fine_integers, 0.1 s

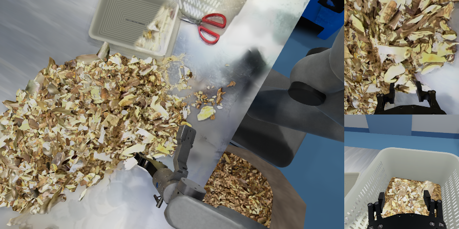R 459 -337 312, 93 25 -29, 26 -97 1, 71. L 320 481 80, 47 -2 -88, -88 -7 -47, 39. Camera 298 376 768, 4 -7 -100, -86 -50 1
45874,-33715,31158,-23884,-3249,-17762,7060,32004,48125,7971,-20299,18953,-5263,3909

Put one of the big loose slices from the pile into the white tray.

45874,-33715,31158,-23884,-3249,-17762,7060,32210,47655,9376,-20223,18817,-5688,0
